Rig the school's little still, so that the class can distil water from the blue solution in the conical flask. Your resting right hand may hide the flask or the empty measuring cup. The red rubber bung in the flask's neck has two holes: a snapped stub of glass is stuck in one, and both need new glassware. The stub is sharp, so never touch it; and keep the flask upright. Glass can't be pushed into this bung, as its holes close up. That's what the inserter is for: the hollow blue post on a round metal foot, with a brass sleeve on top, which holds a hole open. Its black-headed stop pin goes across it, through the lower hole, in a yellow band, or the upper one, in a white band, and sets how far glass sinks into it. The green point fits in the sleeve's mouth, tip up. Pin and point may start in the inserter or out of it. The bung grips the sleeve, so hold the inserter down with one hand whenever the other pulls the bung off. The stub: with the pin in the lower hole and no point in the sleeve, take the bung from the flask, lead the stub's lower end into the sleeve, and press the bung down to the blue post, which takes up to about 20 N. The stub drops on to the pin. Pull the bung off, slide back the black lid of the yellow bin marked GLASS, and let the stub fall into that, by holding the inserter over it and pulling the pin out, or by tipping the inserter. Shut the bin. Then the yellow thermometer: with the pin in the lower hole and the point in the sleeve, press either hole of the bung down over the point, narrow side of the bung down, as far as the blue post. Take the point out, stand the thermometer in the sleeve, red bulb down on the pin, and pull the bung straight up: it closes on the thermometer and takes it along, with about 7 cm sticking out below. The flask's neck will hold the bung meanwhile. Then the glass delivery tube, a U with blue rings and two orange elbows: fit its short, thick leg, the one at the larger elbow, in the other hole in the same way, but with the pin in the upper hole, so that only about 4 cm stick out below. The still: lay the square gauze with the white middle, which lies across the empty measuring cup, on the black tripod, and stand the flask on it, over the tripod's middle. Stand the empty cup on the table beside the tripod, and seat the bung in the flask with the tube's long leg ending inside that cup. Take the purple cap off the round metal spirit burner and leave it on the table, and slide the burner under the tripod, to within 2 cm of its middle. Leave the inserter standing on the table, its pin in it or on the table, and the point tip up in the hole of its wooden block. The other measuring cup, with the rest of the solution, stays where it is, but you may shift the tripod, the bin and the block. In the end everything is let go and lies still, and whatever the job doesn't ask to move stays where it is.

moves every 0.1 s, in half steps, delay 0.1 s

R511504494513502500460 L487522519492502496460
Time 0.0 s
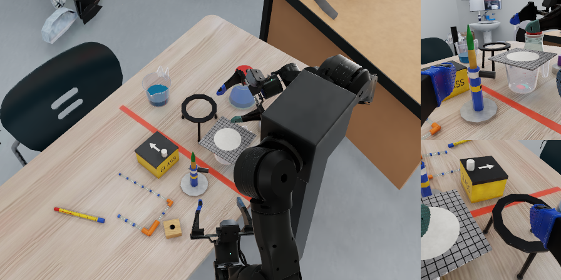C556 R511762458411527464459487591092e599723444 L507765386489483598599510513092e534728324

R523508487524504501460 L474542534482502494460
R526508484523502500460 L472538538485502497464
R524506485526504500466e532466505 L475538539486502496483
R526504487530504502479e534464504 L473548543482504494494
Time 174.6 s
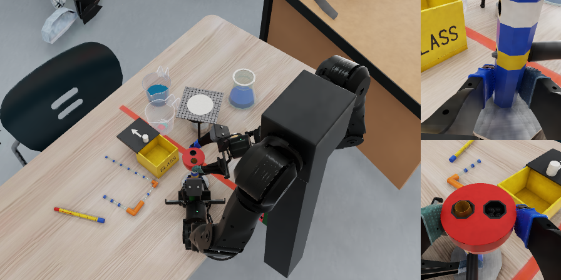C556 R488771419407533487487500599061e590737423 L490794420498520598600500502022e509739349

R523546500503500482490 L508520488489502499490
R507518502501500492490 L508520488489502499490
R494490505500500500490 L508518488492502499490
R497480505 L508520488492502499490
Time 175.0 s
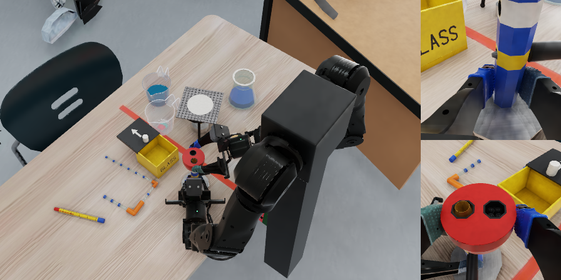C556 R488771419407534487486500599061e590737423 L490794420498521598600500502022e509739349

R501470502 L508520488492502499490
R500456503 L508520488492502499490
R500454503 L508518488490502498490
R500454503 L507518489490502498490
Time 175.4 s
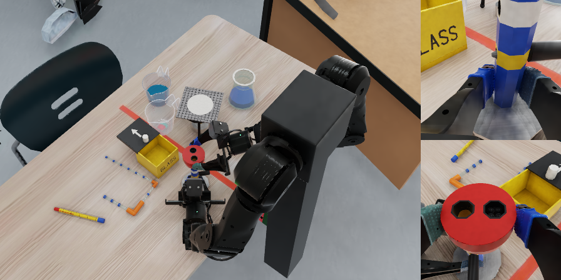C556 R488766419408537487486500599061e591736423 L490795420498520598600500502022e509739349

R501454502 L507518489492502499490
R507452505 L507518489492502499490
R511450507 L507518489492502499490
R521468532500506500490 L507518489492502499490
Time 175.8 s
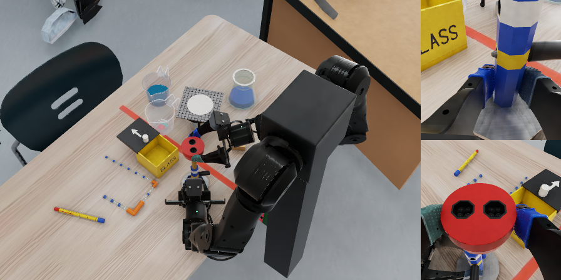C556 R488755420407534486486500599061e593735425 L490795420498521598600500502022e509739349

R531492557500508500490 L507518489492502499490
R534512565502508496490 L507518489492502499490
R532510564502508499490 L507518489492502499490
R534510565500508500490 L507518489492502499490
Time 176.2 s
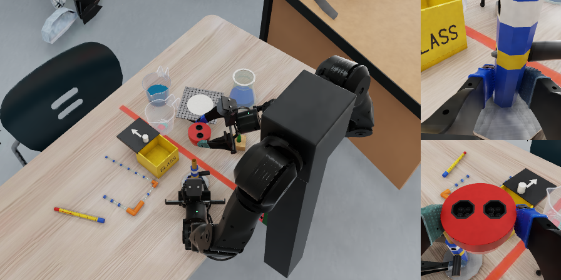C556 R493753431406533491490500600061e597732428 L490795420498521598600500502022e509739349

R537516568500508497490 L508518488492502499490
R537518571501508494490 L508518488492502499490
R537516571502508496490 L508518488492502499490
R537516571500508497490 L507518489492502499490
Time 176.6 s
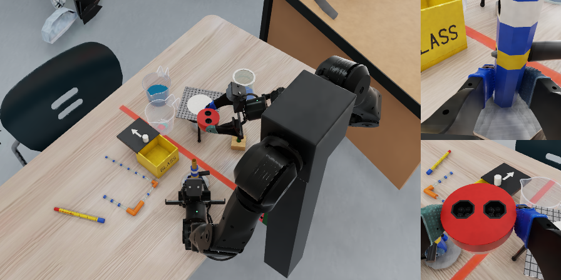C556 R499754444406533495495500600061e602728432 L490795420498521598600500502022e509739349

R538516569499508496490 L507518489492502499490
R538516572500510497490 L508518488492502499490
R537514571500510497490 L508518488492502499490
R540518571502510496490 L507518489492502499490
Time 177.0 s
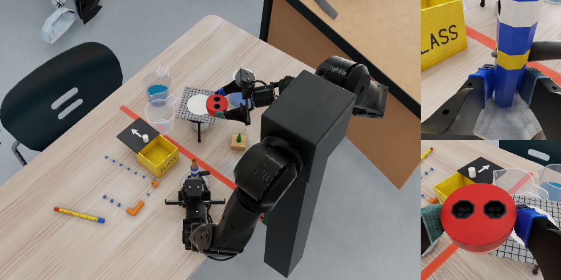C556 R505755457406533500500501600061e604724436 L490795420498521598600500502022e509739349

R539514574502508496490 L508518488492502499490
R540516571499508496490 L508518488492502499490
R538514572500510497490 L507518489492502499490
R535510575502510499490 L508518488492502499490
